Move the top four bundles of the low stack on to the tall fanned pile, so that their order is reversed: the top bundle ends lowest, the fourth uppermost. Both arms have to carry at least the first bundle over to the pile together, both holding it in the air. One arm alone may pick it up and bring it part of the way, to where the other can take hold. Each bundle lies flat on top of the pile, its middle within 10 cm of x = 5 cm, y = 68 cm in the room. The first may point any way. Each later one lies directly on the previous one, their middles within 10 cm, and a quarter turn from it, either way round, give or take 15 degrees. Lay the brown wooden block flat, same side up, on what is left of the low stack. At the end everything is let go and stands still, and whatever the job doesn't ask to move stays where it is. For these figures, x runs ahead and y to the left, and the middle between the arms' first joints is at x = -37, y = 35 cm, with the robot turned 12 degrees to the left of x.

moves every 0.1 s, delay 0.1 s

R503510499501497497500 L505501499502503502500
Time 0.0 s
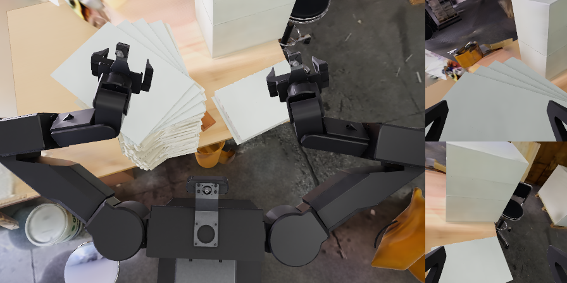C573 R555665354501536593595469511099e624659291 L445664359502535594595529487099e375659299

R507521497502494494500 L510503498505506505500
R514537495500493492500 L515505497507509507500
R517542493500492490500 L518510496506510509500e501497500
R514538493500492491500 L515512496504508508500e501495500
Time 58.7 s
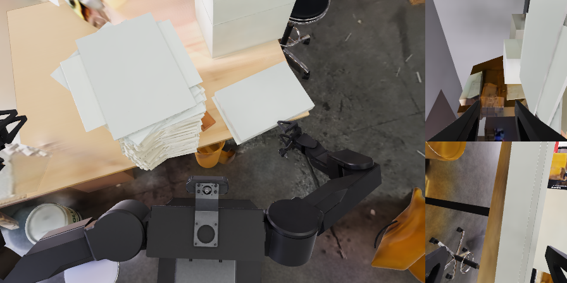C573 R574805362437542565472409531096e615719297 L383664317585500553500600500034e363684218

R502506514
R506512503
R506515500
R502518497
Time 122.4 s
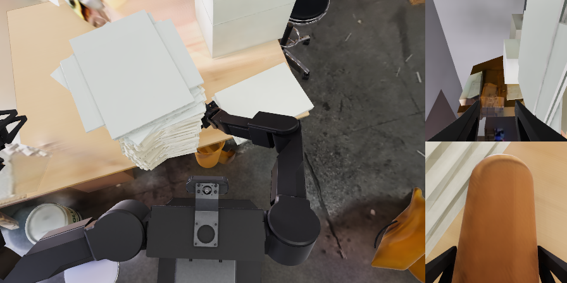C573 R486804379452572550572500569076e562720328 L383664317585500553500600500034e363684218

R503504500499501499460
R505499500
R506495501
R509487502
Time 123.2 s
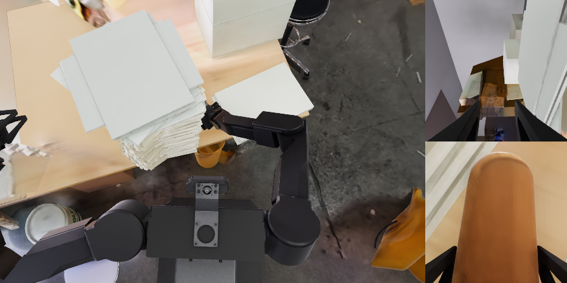C573 R494800377455575548572500569076e569715329 L383664317585500553500600500034e363684218

R517451517503500502490
R509463513502500503490
R501475511503500503490
R496484507502500503490
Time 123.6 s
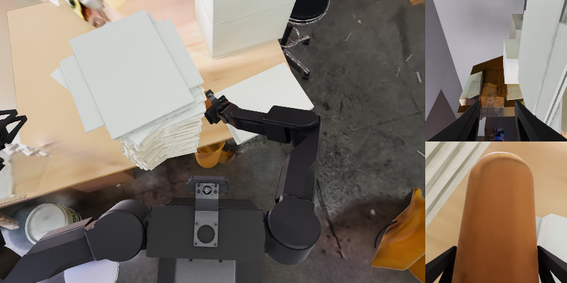C573 R498793380455575549572499569076e574710329 L383664317585500553500600500034e363684218

R495485506502500503490
R495485506502500503490
R495485505
R498487506
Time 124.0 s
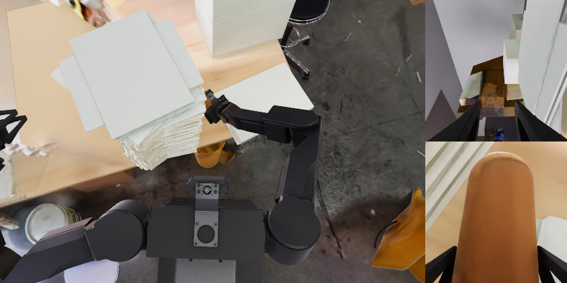C573 R497792380454574549572500569076e574710329 L383664317585500553500600500034e363684218

R500490506
R502494506
R502498502
hold
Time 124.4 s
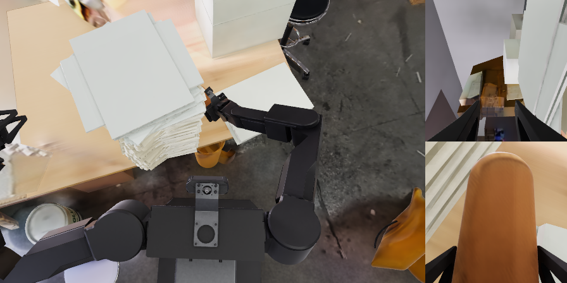C573 R497789381453573550572499569076e575709330 L383664317585500553500600500034e363684218

hold
hold
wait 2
R512499501500501500490
R524500502
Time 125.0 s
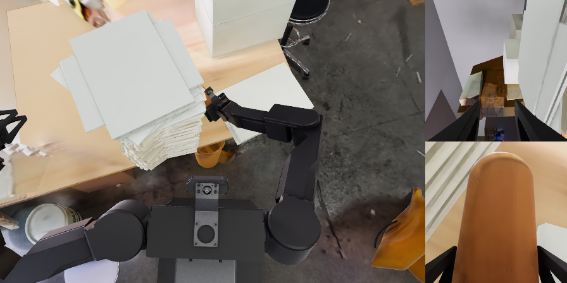C573 R497789381453572550572500569075e577708329 L383664317585500553500600500034e363684218

R537500504500503499490
R542501505500504499490
R537501502
R536502500499502499490
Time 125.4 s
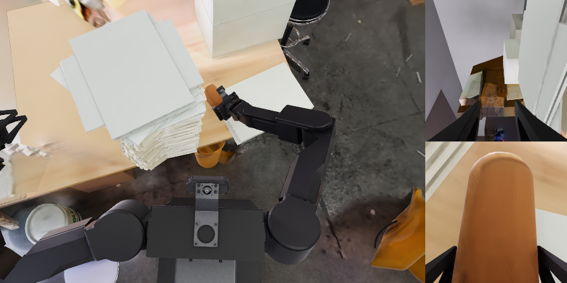C573 R514789382455573552575500566075e587706325 L383664317585500553500600500034e363684218

R537502501500503499490
R537502501
R539503501500502499490
R540503502500503498490
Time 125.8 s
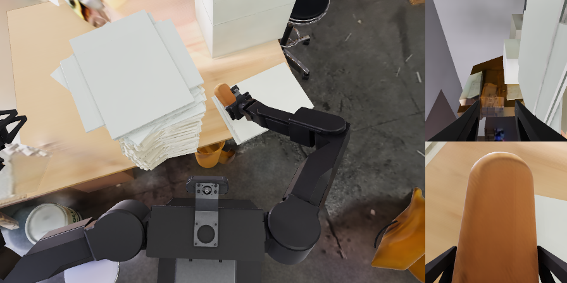C573 R527789383456572554578501563075e595704321 L383664317585500553500600500034e363684218

R539503502500503498490
R539503502500502499490
R541503503500503499490
R543503504500504498490
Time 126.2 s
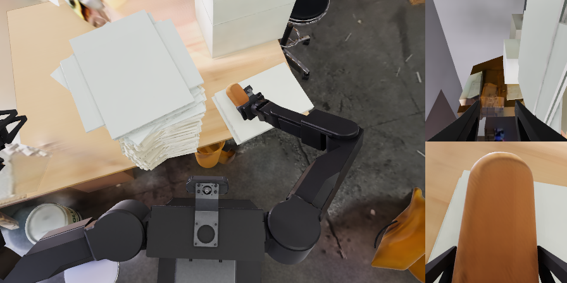C573 R538788382456572554579502562075e602702317 L383664317585500553500600500034e363684218

R545505505500504497490
R544506505500503498490
R538506504500503498490e513501489
R531514503500503497490e507507492
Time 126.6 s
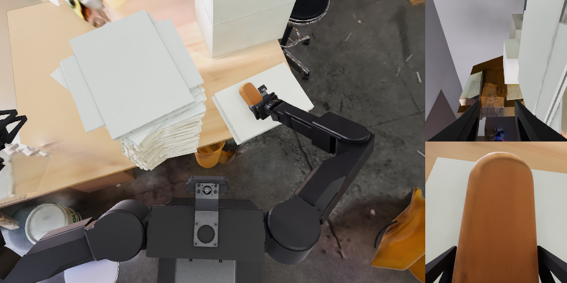C573 R554788384459572556581500558075e607701313 L383664317585500553500600500034e363684218

R521522501
R510528496
R505526496
R497520497
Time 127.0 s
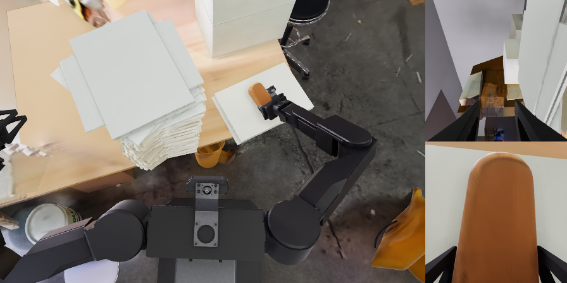C573 R561794384462572557583500556075e608703312 L383664317585500553500600500034e363684218

R492516497
R492513497
R494513496
R495511496
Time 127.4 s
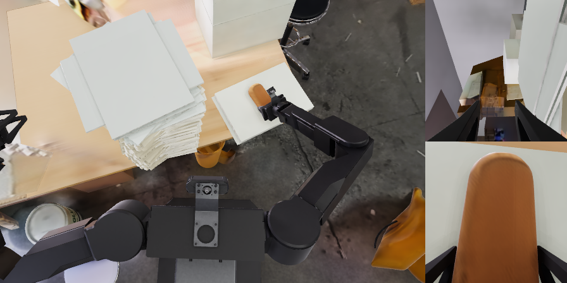C573 R560795385462572558583499556075e607705312 L383664317585500553500600500034e363684218

R494511495
R493510495498498499525
R493509495498498499525
R495501493499498499523
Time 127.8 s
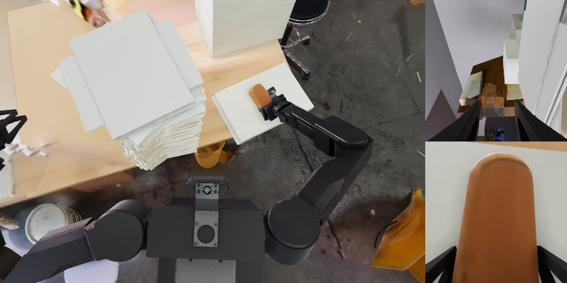C573 R560796385461572558583500556094e607704312 L383664317585500553500600500034e363684218

R498492492499499499505
R505476486
R513462484
R522451480
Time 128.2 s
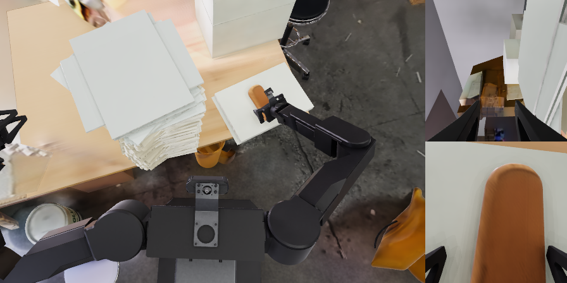C573 R561787380462573557582499557099e613699308 L383664317585500553500600500034e363684218

R522450475
R519451469
R518451470
R512469481
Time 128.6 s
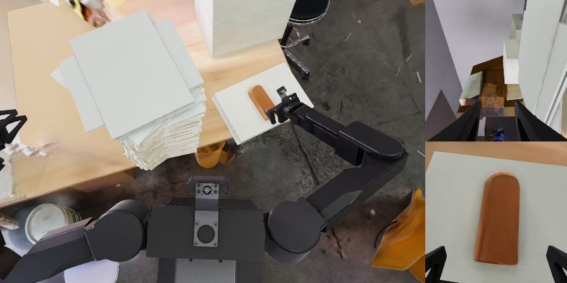C573 R567771371462573556582500557099e622690299 L383664317585500553500600500034e363684218

R504487492
R499500497
hold
hold
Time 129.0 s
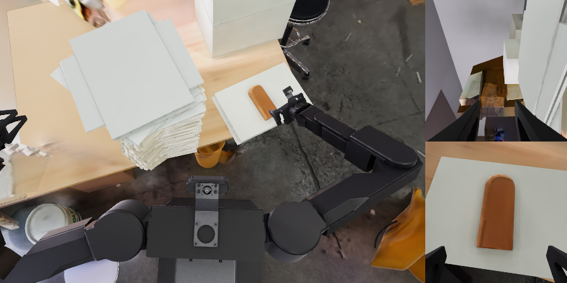C573 R569767370461573557582499557099e626686294 L383664317585500553500600500034e363684218

hold
hold
hold
hold
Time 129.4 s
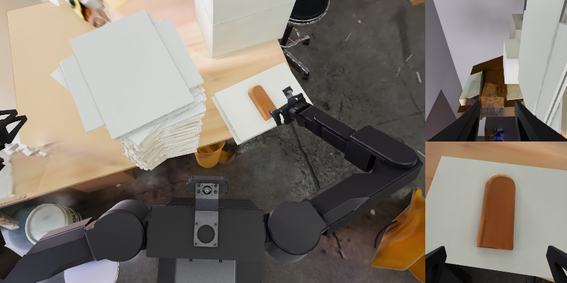C573 R569767370461573557582499557099e626686294 L383664317585500553500600500034e363684218

hold
hold
hold
hold
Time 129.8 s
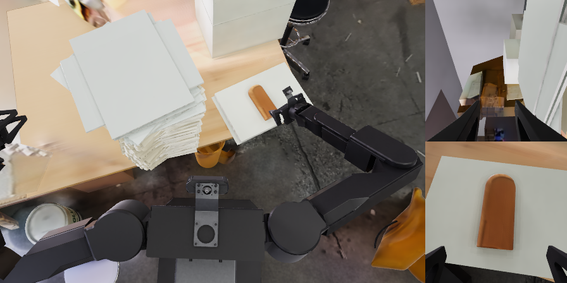C573 R569767370461573557582499557099e626686294 L383664317585500553500600500034e363684218

hold
hold
hold
hold
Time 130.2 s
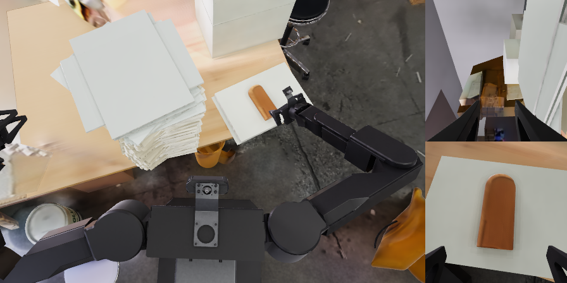C573 R569767370461573557582499557099e626686294 L383664317585500553500600500034e363684218

done
